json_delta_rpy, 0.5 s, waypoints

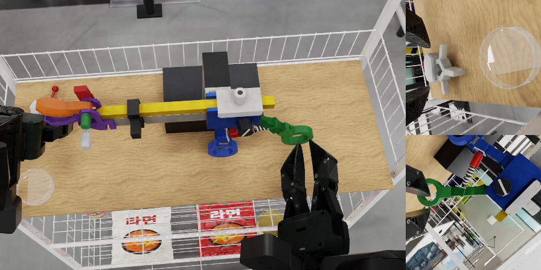R 513 -140 119, 99 -13 -11, -2 -71 71, 19. L 640 287 55, 65 1 -76, 15 98 14, 60. Camera 239 38 774, 43 -3 -90, -8 -100 0

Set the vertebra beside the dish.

{"right": {"position": {"x": 0.1, "y": -3.7, "z": -2.5}, "rotation": {"roll": -0.1, "pitch": 0.1, "yaw": -0.2}, "grip": 0.19}, "left": {"position": {"x": 19.7, "y": -0.1, "z": -23.0}, "rotation": {"roll": -0.6, "pitch": -0.4, "yaw": -0.2}, "grip": 0.65}}
